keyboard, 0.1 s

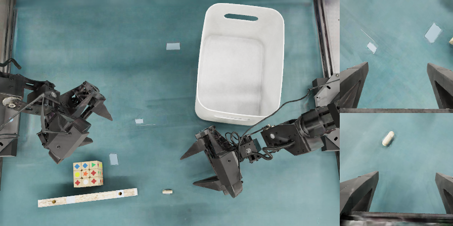R 40 765 34, -81 49 -31, -45 -19 87, 61. L -165 689 122, 50 85 -17, -67 26 -69, 61. Camera 810, -1 97 22, 100 1 0

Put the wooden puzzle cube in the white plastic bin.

L> a5 r1 s8 e4 j2
